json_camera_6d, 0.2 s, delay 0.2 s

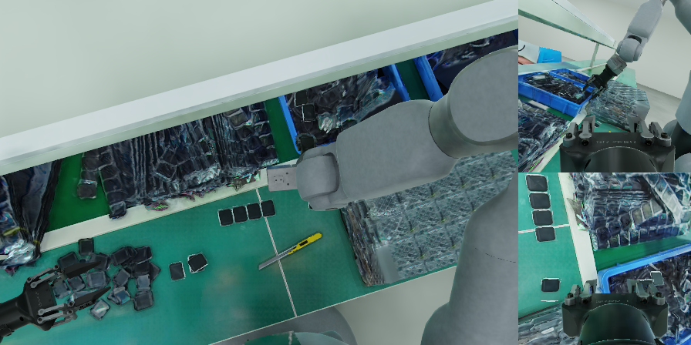R 91 -43 1070, -5 -20 98, -11 -97 -20, 49. L -273 178 857, 89 -37 27, 46 72 -52, 51. Camera 1157, 0 -26 -97
{"right": {"position": [0.091, -0.043, 1.070], "rotation": [-0.993, 0.118, -0.027, -0.111, -0.973, -0.201], "gripper": 0.049}, "left": {"position": [-0.273, 0.178, 0.857], "rotation": [0.001, -0.585, -0.811, 0.457, 0.722, -0.519], "gripper": 0.051}}

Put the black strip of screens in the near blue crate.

{"right": {"position": [0.089, -0.021, 1.071], "rotation": [-0.992, 0.120, -0.028, -0.115, -0.985, -0.129], "gripper": 0.051}, "left": {"position": [-0.273, 0.178, 0.857], "rotation": [0.002, -0.584, -0.812, 0.458, 0.722, -0.518], "gripper": 0.052}}
